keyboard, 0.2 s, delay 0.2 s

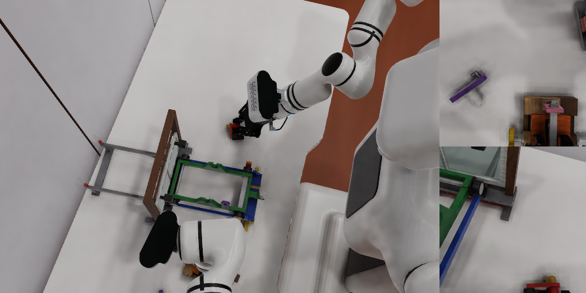R 46 932 428, -55 83 7, -4 -11 99, 18. L -18 917 97, 0 100 0, 41 0 91, 23. Camera 949, 0 93 37, 100 0 0

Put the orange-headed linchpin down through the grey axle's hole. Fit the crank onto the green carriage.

R> x18 L> f1 s1 x23
